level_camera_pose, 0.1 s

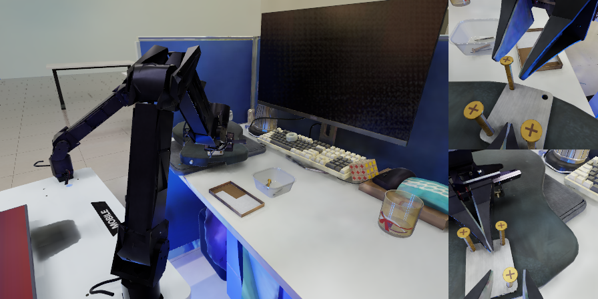R -13 333 817, 8 46 88, 100 1 -9, 23. L -38 360 874, 42 42 -80, -88 -1 -47, 0. Camera 444, 0 40 92, 100 0 0
R497583454508546588600501491023 L491590468542542420412499453000

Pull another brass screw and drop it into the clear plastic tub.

R497582455509544589599501489023 L488597470539552424412497453000
